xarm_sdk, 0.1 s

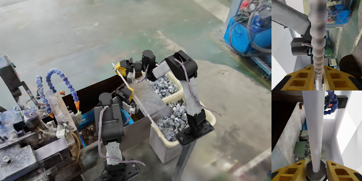R 460 -19 199, 36 93 1, -4 0 100, 26. L 284 -11 196, 27 -96 -3, 2 4 -100, 10. Camera -367 354 1105, 55 -33 -77, -51 -86 1
right.set_servo_cartesian([459.9, -19.4, 198.7, 89.3, 2.0, 158.7])
right.set_gripper_position(233)
left.set_servo_cartesian([283.7, -11.0, 196.2, -91.9, 1.8, -164.1])
left.set_gripper_position(91)

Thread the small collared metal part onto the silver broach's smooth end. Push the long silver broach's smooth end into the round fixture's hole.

right.set_servo_cartesian([451.8, -15.8, 198.7, 89.1, 2.4, 159.1])
right.set_gripper_position(0)
left.set_servo_cartesian([283.6, -10.8, 196.3, -91.9, 1.8, -164.1])
left.set_gripper_position(0)
